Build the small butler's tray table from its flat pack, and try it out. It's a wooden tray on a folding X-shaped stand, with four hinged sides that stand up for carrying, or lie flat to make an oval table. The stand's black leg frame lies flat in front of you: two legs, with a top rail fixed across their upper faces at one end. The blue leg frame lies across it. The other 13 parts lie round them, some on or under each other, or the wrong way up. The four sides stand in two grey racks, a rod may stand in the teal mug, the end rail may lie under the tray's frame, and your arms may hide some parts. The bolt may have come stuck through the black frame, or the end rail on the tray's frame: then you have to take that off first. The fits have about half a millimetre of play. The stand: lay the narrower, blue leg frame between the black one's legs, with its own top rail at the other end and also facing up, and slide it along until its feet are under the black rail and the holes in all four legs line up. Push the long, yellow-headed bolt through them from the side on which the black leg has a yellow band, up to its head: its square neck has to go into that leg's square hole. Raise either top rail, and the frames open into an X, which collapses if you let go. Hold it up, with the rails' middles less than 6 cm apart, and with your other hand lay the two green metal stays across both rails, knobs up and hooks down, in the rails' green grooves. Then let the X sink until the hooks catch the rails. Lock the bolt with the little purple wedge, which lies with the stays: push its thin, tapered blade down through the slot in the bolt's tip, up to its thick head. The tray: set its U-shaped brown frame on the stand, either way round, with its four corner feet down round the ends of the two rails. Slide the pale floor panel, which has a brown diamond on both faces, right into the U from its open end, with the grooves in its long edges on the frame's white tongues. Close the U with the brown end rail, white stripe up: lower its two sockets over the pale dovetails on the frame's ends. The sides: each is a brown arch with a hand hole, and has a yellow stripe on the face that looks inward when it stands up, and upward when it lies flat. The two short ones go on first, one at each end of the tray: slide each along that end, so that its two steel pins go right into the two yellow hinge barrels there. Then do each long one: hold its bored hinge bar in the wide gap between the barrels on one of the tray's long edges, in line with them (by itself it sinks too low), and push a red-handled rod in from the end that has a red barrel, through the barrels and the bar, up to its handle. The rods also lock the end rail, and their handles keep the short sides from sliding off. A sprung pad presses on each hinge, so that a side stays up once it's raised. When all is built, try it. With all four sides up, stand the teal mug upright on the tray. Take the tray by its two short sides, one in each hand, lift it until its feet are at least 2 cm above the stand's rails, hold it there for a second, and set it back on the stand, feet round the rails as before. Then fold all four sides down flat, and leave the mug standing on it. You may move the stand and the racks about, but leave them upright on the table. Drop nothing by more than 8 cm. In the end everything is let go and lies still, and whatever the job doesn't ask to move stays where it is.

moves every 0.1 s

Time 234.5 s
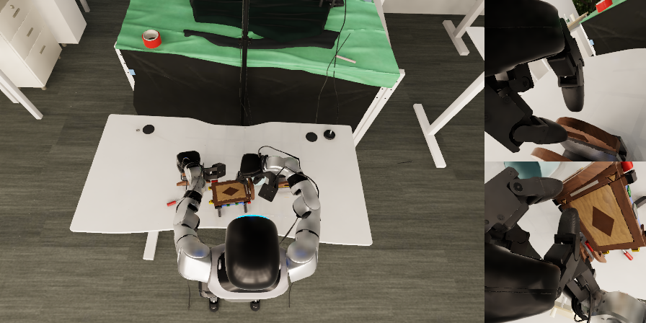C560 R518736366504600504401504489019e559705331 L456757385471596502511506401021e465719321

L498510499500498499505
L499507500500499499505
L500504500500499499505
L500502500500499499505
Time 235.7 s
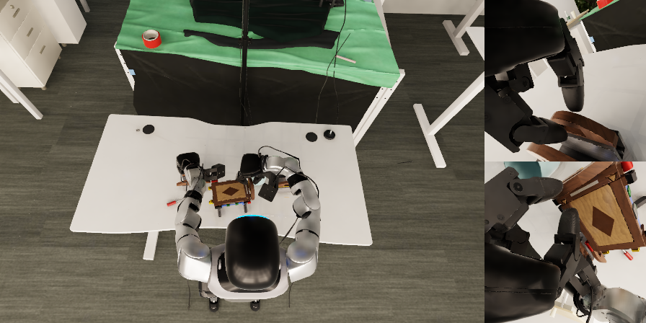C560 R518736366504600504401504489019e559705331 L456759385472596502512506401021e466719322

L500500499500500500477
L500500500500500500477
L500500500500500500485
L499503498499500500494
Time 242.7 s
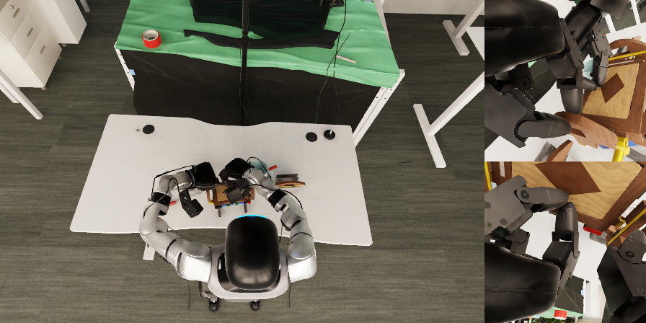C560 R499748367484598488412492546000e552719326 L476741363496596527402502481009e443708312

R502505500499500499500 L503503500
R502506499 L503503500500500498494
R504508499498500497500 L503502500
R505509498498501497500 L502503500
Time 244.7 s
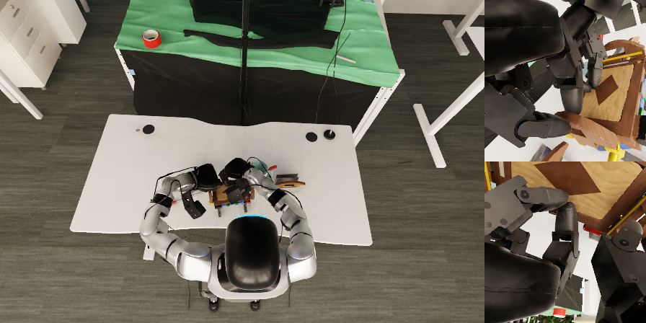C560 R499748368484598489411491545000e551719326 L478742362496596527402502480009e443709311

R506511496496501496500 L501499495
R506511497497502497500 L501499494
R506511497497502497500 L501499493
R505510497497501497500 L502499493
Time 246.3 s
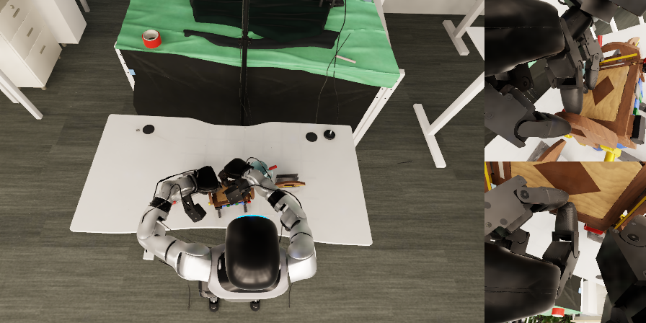C560 R498748367484598489411490545000e551719326 L478741359496596527402502478009e442709309

R507511498496502496500
R507511498497502496500 L500501500498500499494
R507511498497502496500 L500502500495500499494
R506510498497502497500 L500502500495500499494
R507511498497502496500 L500502499496499500494
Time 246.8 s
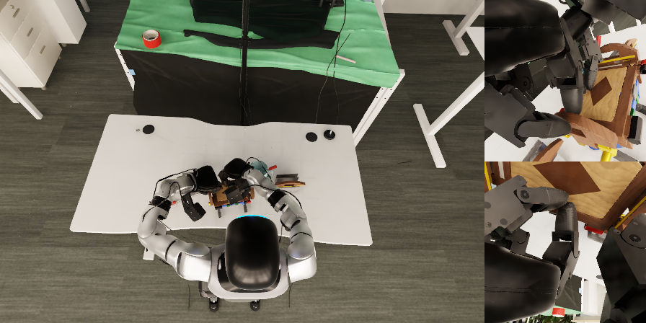C560 R498748367484598489411490545000e551719326 L478741359498597524402503479009e442709309

R507511498497502496500 L500501498
R507511498496502496500 L501501498
R507511497496502496500 L500501498
R507511498497502496500 L500501498501500500494
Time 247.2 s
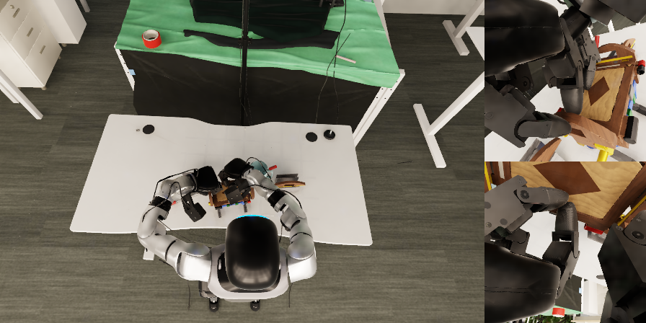C560 R498748367484598489411490545000e551719326 L479742358497597523402502479009e442709309

R507510498497501497500
R507511498497502497500
R507511498497502496500
R507511498496502496500
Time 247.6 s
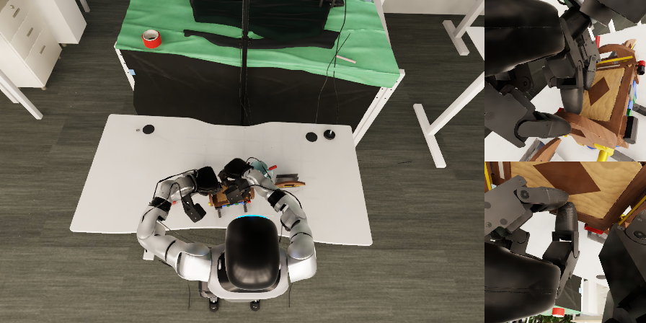C560 R498748367484598489411490545000e551719326 L479742358498597523402503478009e442709309

R507511497496502496500
R507511498497502496500
R507510498497502497500
R507511498497502496500
R506508499497502497500 L500501500500500500519
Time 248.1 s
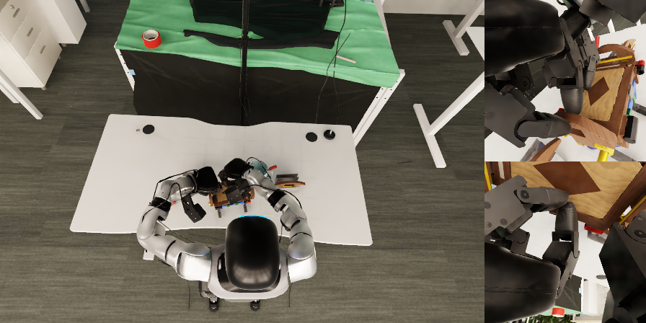C560 R498748367484598489411490545000e551719326 L479742358498597524402503479009e442709309

R505506500498502497500 L500500501500500500519
R504503500498501498500 L500500501500500500515
R504500501 L498500502500498500510
R504497501 L498494501500498500508
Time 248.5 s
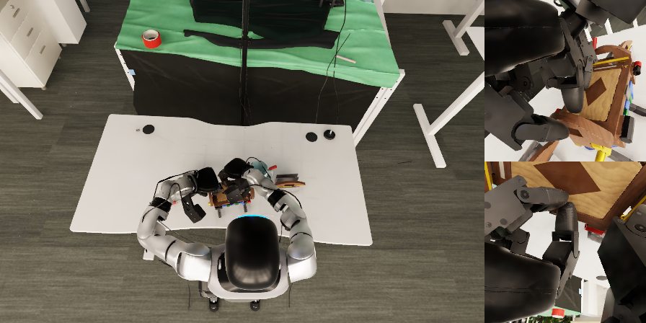C560 R499748367485598488411492545000e551719326 L479742358498597523402503480016e442709309

R504494502499502499500 L499489499500499500507
R503489502 L500483497500500500506
R502485502 L502481498501500499506
R501489501 L502485500501500499505
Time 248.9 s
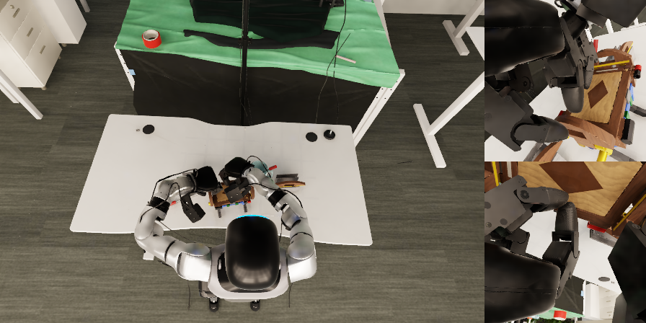C560 R499746367486598488411493546000e552719326 L478738356497597523402502480018e441707308

R500493502 L502491501501500498505
R500495502 L501495501500499499505
R501496502 L500496501501499499505
R501496502 L500496501501499499505
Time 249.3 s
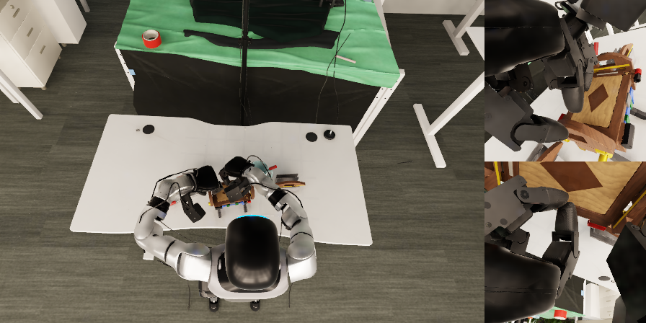C560 R499745367486598488412493546000e552719326 L479737357497597523402502480018e441707308

R500496502 L500497501500500499505
R500497502 L500498501500500499505
L500499500500500499505
L501499500500500500505
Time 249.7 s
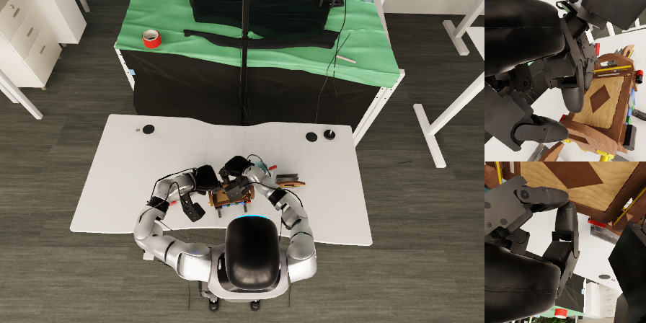C560 R499745368486598488412493546000e552718327 L479736357498597523402503479018e441707308

L501499500500500500505
L500500500500500500505
L500500500500500500505
R507495501499503500528 L496500486500496499500
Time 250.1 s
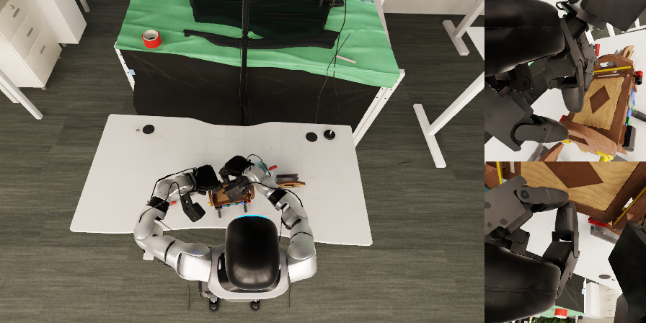C560 R500744368486598488412493547001e552718327 L478736356498597523402503479018e440706307

R513489502499505500528 L493500471499493499500
R515486502499506501525 L493498466500492498500
R516484502499507501516 L494495479501488496500
R520482502498509501511 L488495490500483495500
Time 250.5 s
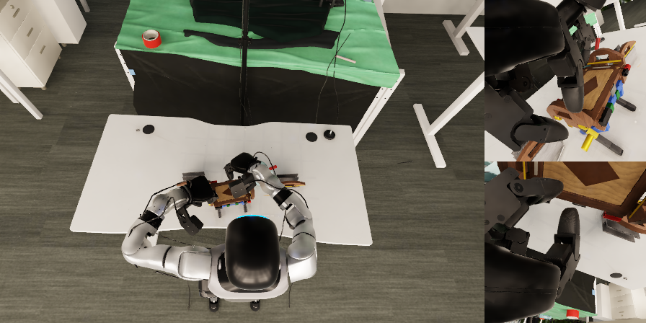C560 R506740369485598488416494554019e556718326 L474737346497598520406504466018e435704296

R523483503498511501508 L483496499499479495500
R523487503498511501507 L481496502499478495500
R523489504498511501506 L481497504499478495500
R524489504498511501505 L480498504499477496500
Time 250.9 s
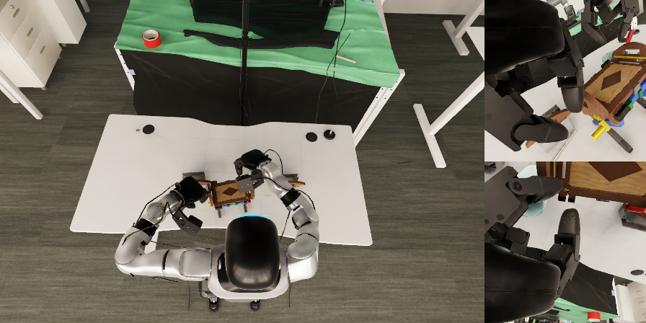C560 R514735370483598488424495564022e561718325 L467737345497599517418507443018e433701289

R525492504499511501505 L479498504499477496500
R525496504499511500505 L479498504499477496500
R525498504498511500505 L478498504499478496500
R525499505498511500505 L478498504499478496500
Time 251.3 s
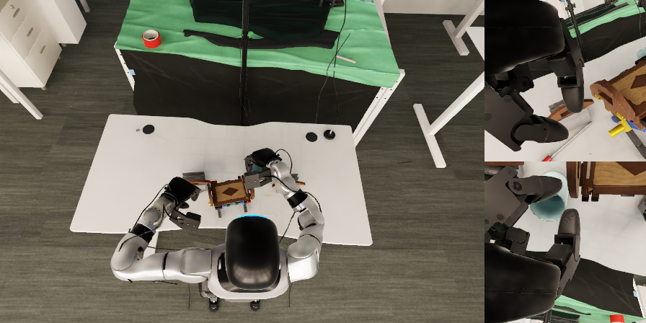C560 R522733372481597488433496574022e566718323 L460737345498599513436509423018e432699285

R526500505498512501505 L478499503499478497500
R526500504499511500505 L478499503499477497500
R526500504499511500505 L477499502498477497500
R526500505499511500500 L477499502498477497500
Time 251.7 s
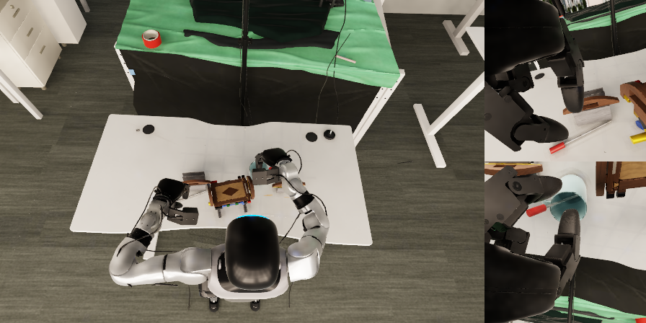C560 R531733373479597489443497582022e569718321 L453737345500599510459509409018e432698282

R526500505498512500500 L477500502498478497500
R527501505498512500500 L477500501498478497500
R527501504498512500500 L476500501497477497500
R528502504498512500500 L476501500497477497500
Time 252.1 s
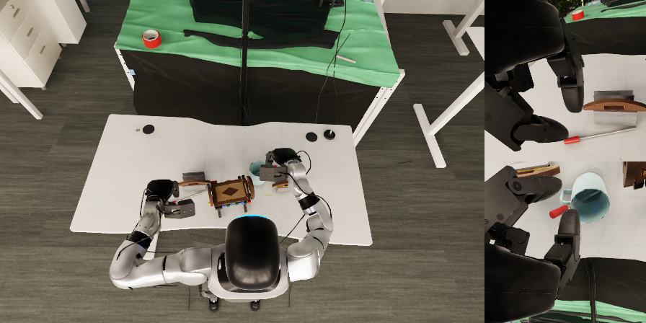C560 R539733374477597489454499589022e572718320 L446737345502600508485508401018e433699280

R528505504498512500500 L476501500497477497500
R528509505499512500500 L476500500498477498500
R528511505499512500500 L476501500497477498500
R529511505499512499500 L476502501497477498500
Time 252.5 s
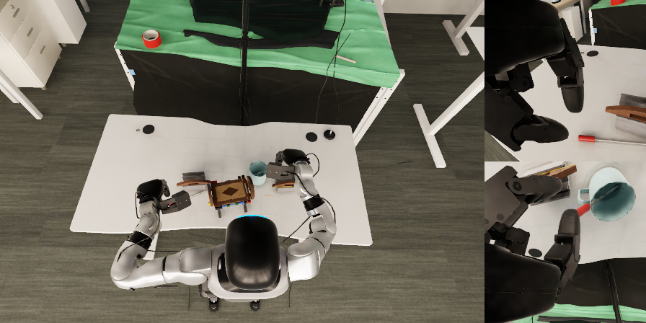C560 R548735376475596490466501594022e575718317 L439737345505600506512506401018e433701280

R527517505498511499500 L475509502497477497500
R524523504498510499500 L475517502496477497500
R520524503499508499500 L480530505496482499500
R517522502499507499500 L484538508497488501500
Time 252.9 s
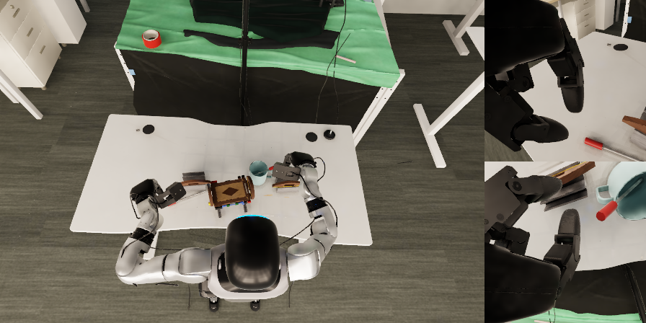C560 R555742377475596491477503597022e575719316 L434742348511599506535502406018e434706284

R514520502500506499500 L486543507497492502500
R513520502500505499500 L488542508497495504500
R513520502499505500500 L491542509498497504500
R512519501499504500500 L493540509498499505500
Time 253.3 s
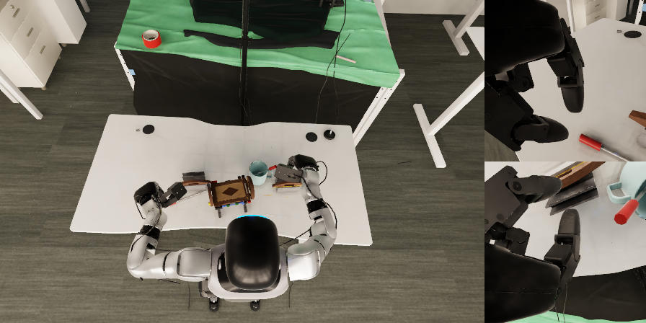C560 R559748378474596492483503598022e575721315 L432756352512599505542500409018e437715289

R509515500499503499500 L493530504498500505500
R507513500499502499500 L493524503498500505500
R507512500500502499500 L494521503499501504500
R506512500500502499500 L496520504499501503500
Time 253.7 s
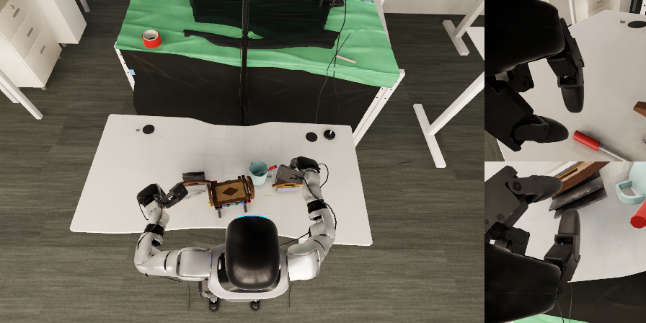C560 R561752378474596492486504599022e574721315 L431765354512599505543499410018e440719292

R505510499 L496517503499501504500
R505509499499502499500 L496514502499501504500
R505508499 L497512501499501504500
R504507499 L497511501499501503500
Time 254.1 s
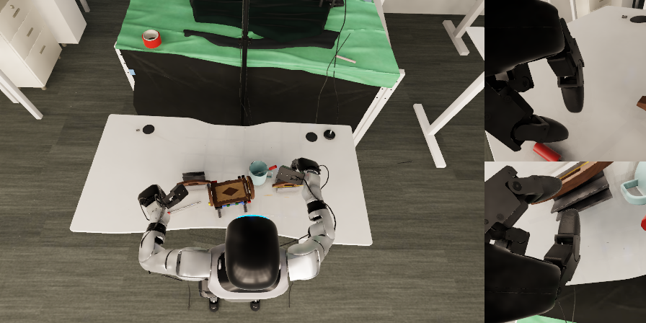C560 R562754378474596492488505599023e574722315 L430769355511599505544499410018e442721295

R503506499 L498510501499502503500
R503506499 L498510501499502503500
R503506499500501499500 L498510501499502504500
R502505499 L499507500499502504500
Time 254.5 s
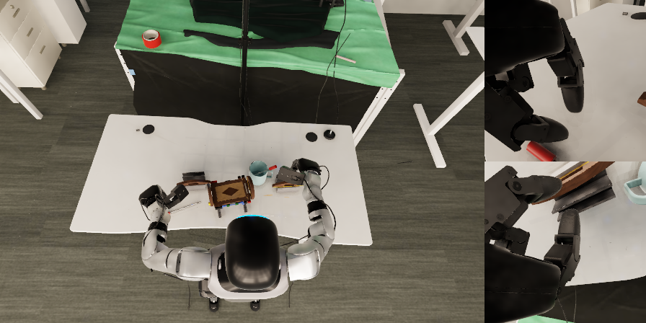C560 R563755378474596493488504599023e574722315 L430772356511599505545500411018e444722296

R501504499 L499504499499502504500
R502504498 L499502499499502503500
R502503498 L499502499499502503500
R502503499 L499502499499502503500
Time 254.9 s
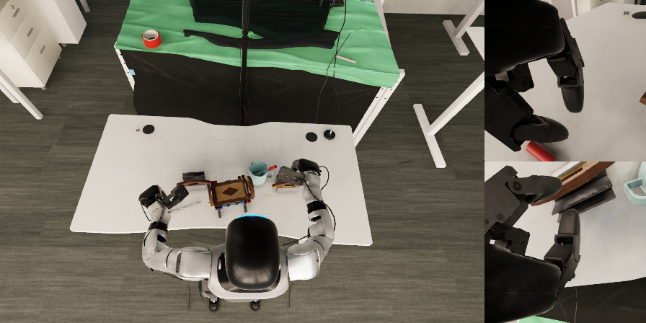C560 R563755378474596493489505599023e574722315 L430772356511599505545500411018e444722297

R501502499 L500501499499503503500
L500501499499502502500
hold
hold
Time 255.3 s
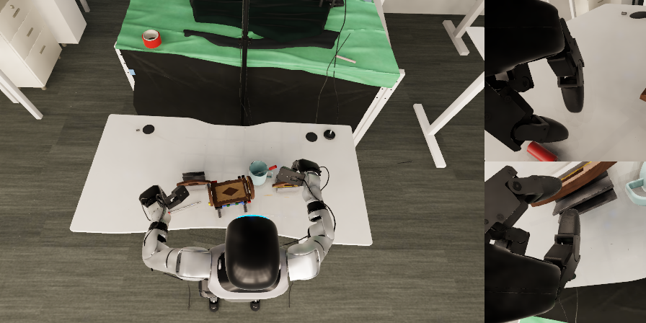C560 R563756378474596493489505599023e574722314 L430772356509600504543500410018e444722296

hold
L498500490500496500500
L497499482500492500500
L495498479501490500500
